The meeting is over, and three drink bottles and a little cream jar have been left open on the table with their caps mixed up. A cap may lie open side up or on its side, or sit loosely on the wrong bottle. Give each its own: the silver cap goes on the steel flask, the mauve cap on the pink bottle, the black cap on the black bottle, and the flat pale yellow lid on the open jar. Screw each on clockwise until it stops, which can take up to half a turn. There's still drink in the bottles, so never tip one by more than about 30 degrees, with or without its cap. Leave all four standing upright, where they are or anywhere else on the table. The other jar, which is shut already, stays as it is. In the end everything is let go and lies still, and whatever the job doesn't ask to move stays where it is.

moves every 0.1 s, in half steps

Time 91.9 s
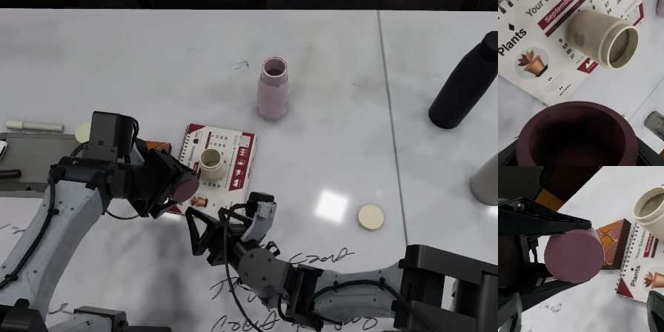C566 R473693313436521574556578527084 L467696329555580524557443559055

hold
hold
R489506511499500496500
R479512523499498494500
R468510536499496494500
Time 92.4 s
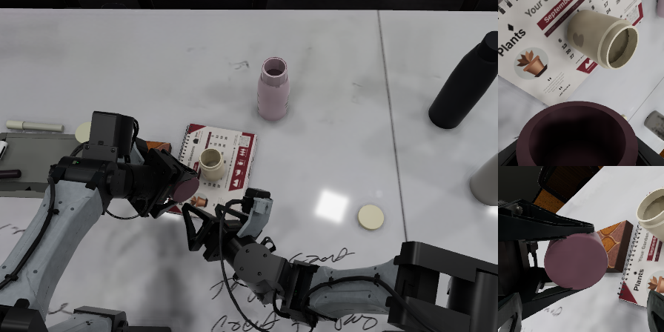C566 R471693316436521574556578527084 L467696329555580524557443559055

R465508541499496496500
R463508541
R461510539
R468512534501498496500
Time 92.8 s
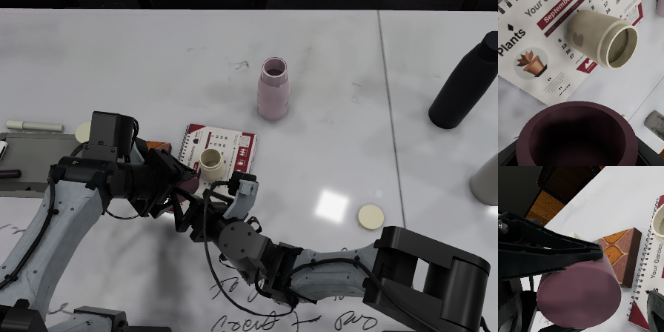C566 R465693323436521574555579526084 L467696329555580524557443559055

R474512530503500496500
R484506518
R489504509
R496502502
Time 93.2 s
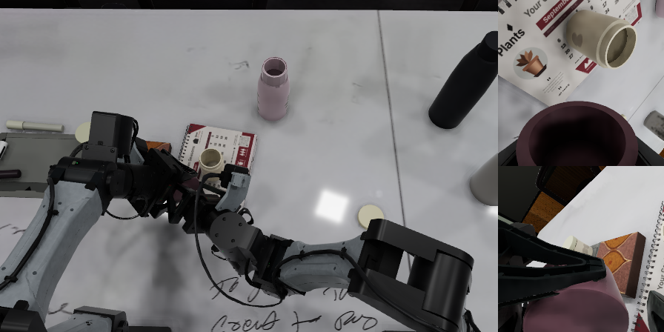C566 R463694327436520574556579526084 L467696329555580524557443559055

hold
R498504500
R500504500
R500504500
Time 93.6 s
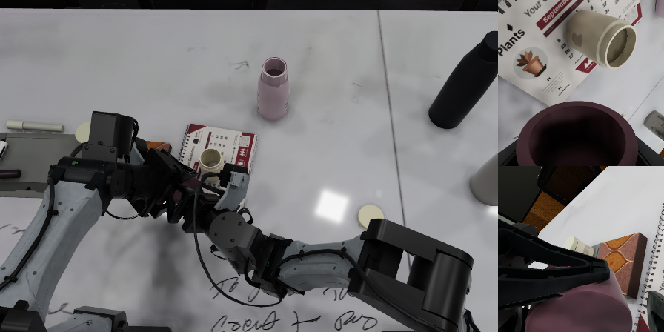C566 R462694327436520574556579526084 L467696329555580524557443559055

R500504500
R500504500500500498460
R500504500500500500460
R500500500500500500460
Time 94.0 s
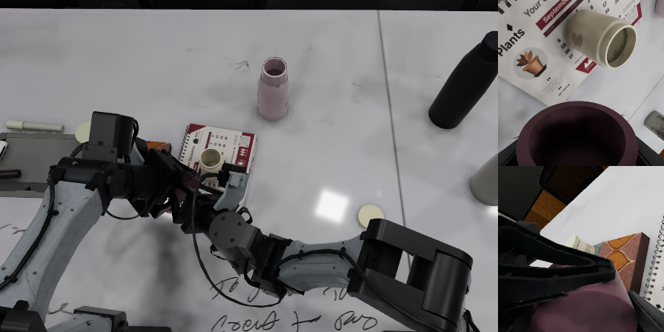C566 R462694327435520574556578528057 L467696329555580524557443559055

R504506501500502498460
R504506501500502498460
R504506501500502498460
R504506501
R504506501
R504506501
R504506501
R504506501
R504504501
R504504501
R504504501
R504504501
R504504501
R504504501
R504504501
R502504502
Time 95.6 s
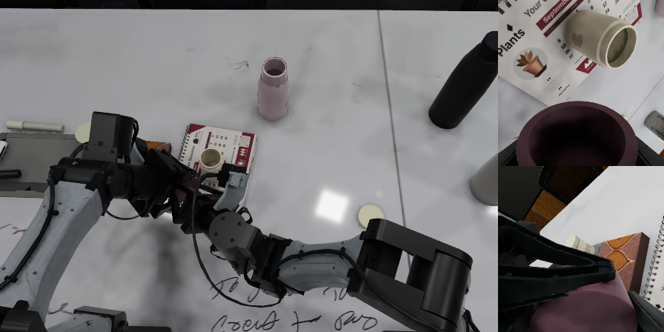C566 R462694327435520574556578528056 L467696329555580524557443559055

R502504502 L500502498498500500524
R502504502 L500502498498500500524
R502504502 L500500500498500500521
R495492495
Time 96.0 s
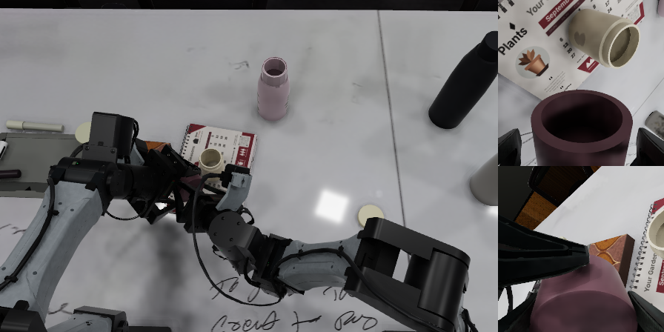C566 R464697328439523576560576525056 L467696328555580524557443559077

R489482491501494508490
R489480491501494508490
R489480491501494508490 L489490477492502499500
R489480491501494508490 L478482450482506500500
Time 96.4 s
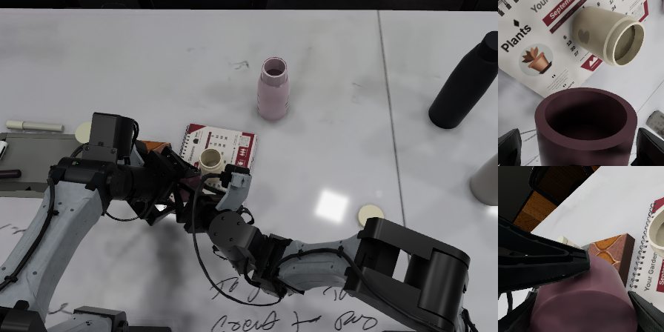C566 R463697328438523575559576526056 L466696327555581521557445561077

R497504494499496494490 L467458462490504501500
R508526497499500480490 L462430485506504501500
R541540507500502452490 L465430512523506505500
R570548509503502429490 L474440536535508508500
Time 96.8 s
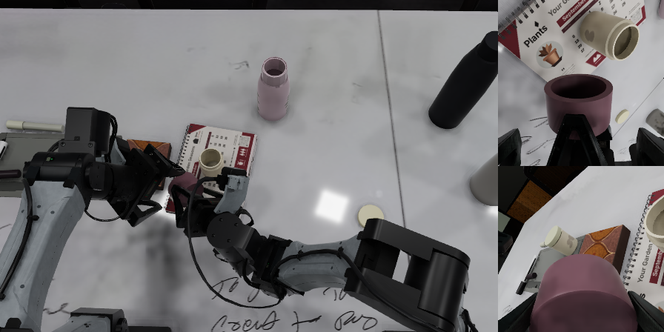C566 R465701326439530573566570527056 L460689326553582523558445560077

R605534517506502408490 L484456561553516517500
R628516524511500398490 L487460584568520528500
R643498530510494392490 L496456611586522539500
R655496533508492386490 L508458624596524544500
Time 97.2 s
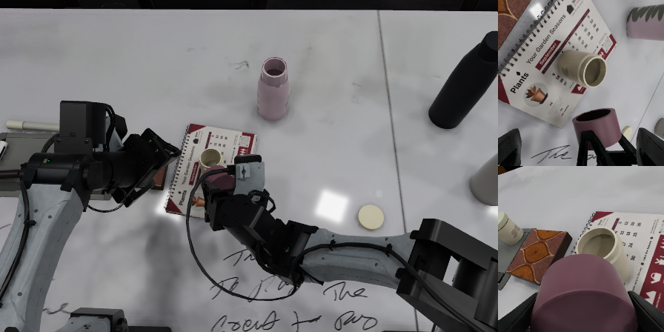C566 R481701331455549575589535531056 L459685336546579540570440539077

R661496532503486383490 L530462625598522544500
R659492532497480381490 L538460626598516542500
R657482530489474384490 L557446628602510537500
R659474528482468387490 L569436630603504531500
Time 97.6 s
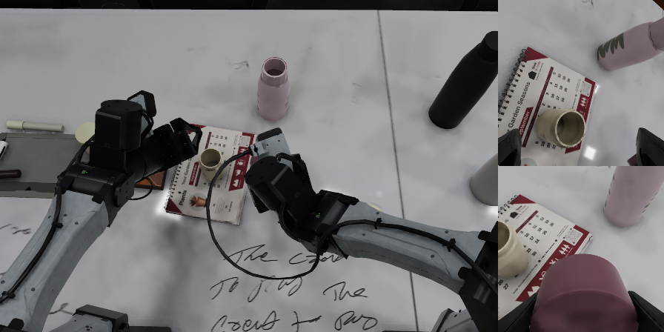C566 R506698339481566573592486537056 L467685349538566564584447506077

R664468517468460393490 L584428624606498529507
R664466509457452399490 L592420619610490526507
R654456503450442412490 L598432606605482531508
R641448498444434422490 L600448592597474534505
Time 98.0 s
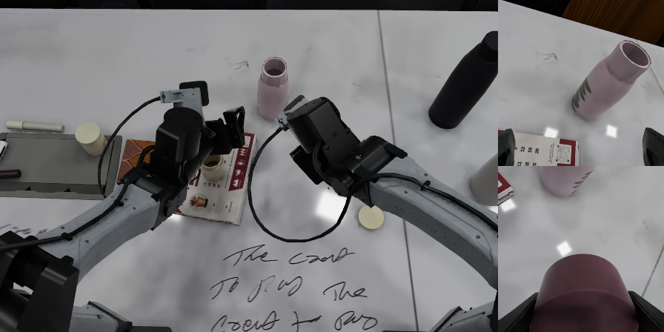C566 R531689347502580560571457556056 L486686363531543585592466484087

R618452489441422435490 L588466571585464534507
R596462482441416445490 L578470557575458533505
R577492470437406452490 L562460545568448524507
R566508461434400458490 L555462533563444518500
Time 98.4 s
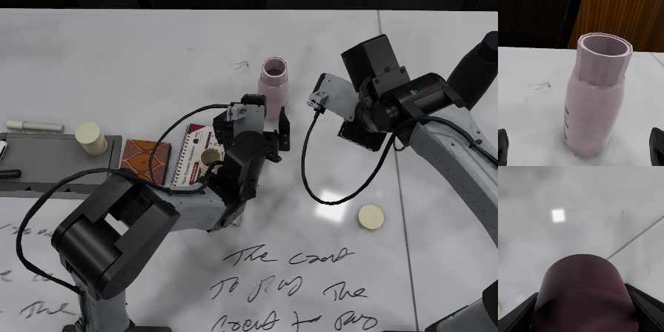C566 R548678352505590544536457583056 L502694370513523597599492489096

R557508458436394470490 L542488513552438512500
R553500457439392482490 L532520498539434509500
R550494461449392492490 L523548489527438505500
R544490464456396502490 L518566486519444504500
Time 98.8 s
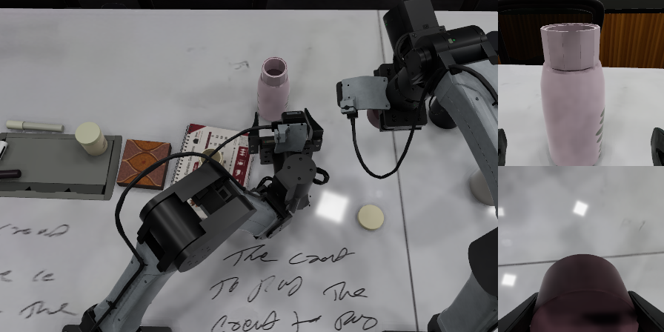C566 R558676354499597525489475596056 L512702370487506599599502513097

R534490467467408508490 L507558495510460501500
R526492470473420511490 L501548504506472501500
R514496480483444508490 L493522507504484499500
R507498491491464505490 L495504507506490497500
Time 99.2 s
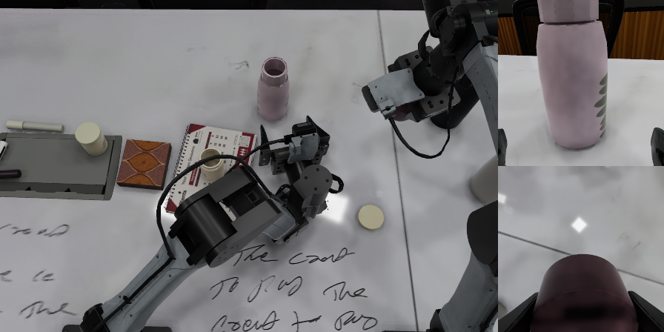C566 R564673357490598519459479589056 L514710370474503597597505525097

R498502488491480505490 L495500505503494496500
R496504482488490504490 L499500504503496496500
R497506480486494504490 L498504502
R499508478486498504490 L500504502
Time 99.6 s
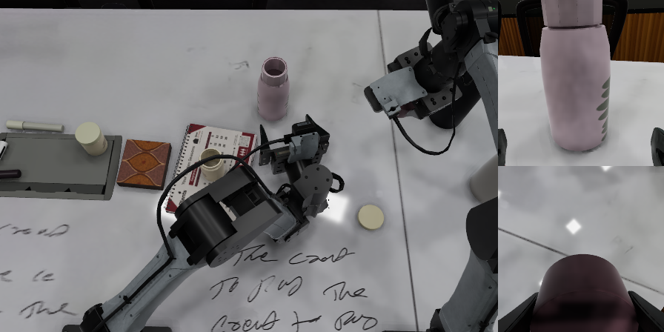C566 R564673359488597519453477585056 L514710371473503596596504527097

R499508478486498504490 L500506502
R499508478486500504490 L500506502
R499506480486500502490 L498504502
R500504484490500501490
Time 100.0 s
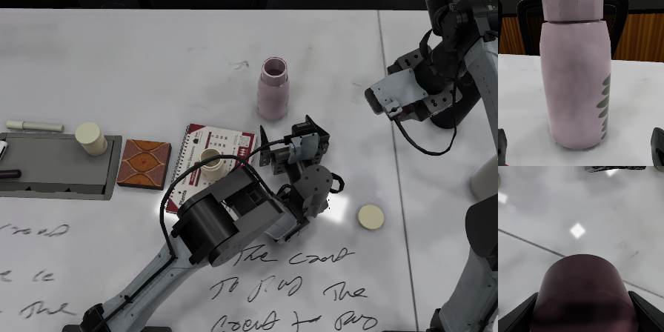C566 R564674357487598515453480586056 L514711371473502596596503527097

R498502488494500501490
R501500492
R499500496
hold
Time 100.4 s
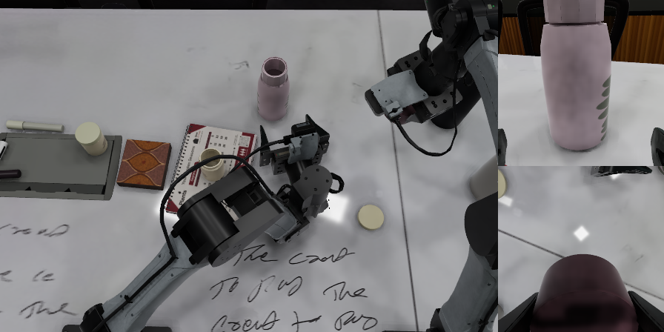C566 R563674356487598513453482586056 L514710371473502596596502527097

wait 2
L496506519499502504500
L493512537497504506500
L487514554495504507500
L484516561493504509500
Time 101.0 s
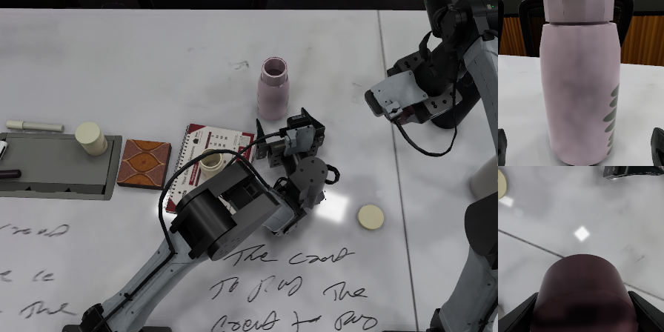C566 R563674356487598513453483586056 L511711376471502596596502529097

L488514562493506507500
L494514561495508507500
R500496502 L497512555495508505500
R500496502 L498512549497506504500
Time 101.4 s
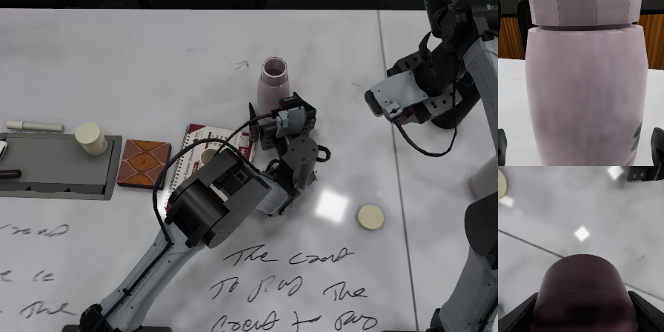C566 R563674356487598513453483586056 L508711385471502596596503529097

L499506536498504502500
L502502528500504500500
L504502516
L507504507
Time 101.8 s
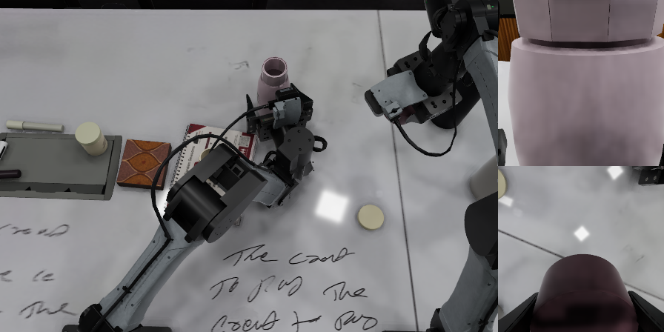C566 R563674356487598513453482586056 L506710390470501596596501530097

L506506503
L506508501
L506508501
L506508501
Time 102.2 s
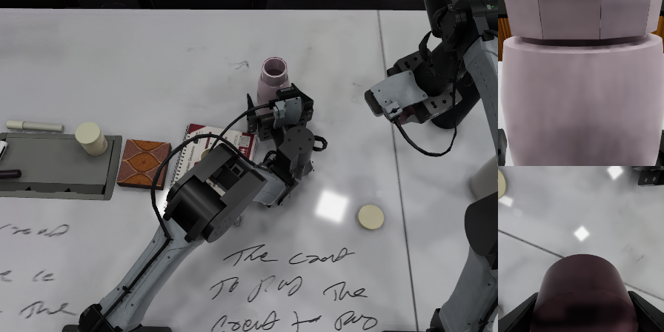C566 R563674356487598513453482586056 L507711391472502596596502528097

L504506501498502500460
L502504500500500500460
L500502500500500500460
L498500498500498498460
